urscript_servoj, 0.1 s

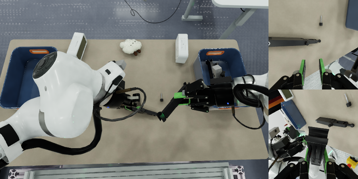R joints 9 -8 -4 -140 71 115 -5, 451 -175 180, 6 86 -51, -50 -42 -76, 31. L joints -17 3 -19 -124 -43 137 -2, 437 -18 138, -5 -54 -84, -2 -84 54, 34. Camera 300 3 717, 33 -4 -94, -2 -100 3
servoj([0.1602, -0.1436, -0.0758, -2.4506, 1.2450, 1.9989, -0.0902]) # right
rq_move(166) # right
servoj([-0.3034, 0.0507, -0.3304, -2.1702, -0.7422, 2.3892, -0.0389]) # left
rq_move(158) # left

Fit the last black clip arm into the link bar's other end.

servoj([0.1976, 0.0026, -0.0585, -2.3470, 1.2830, 1.9816, -0.2186]) # right
rq_move(255) # right
servoj([-0.3013, 0.0169, -0.3574, -2.2601, -1.0383, 2.5313, 0.3220]) # left
rq_move(157) # left
